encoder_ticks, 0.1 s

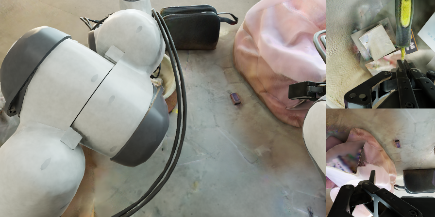R joints -4 -62 -6 -160 -4 127 -10, 352 -312 394, 49 -1 -87, -3 100 -3, 88. L joints -58 36 45 -112 -42 136 39, 607 93 79, 6 -6 -100, 47 88 -2, 4. Camera -14 -1 859, 53 1 -85, 11 -99 6
2005,1338,1979,229,2004,3491,1938,88,1390,2457,2565,775,1575,3598,2488,4

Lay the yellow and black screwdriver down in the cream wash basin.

2005,1338,1979,229,2004,3491,1938,88,1389,2477,2564,783,1572,3605,2462,0
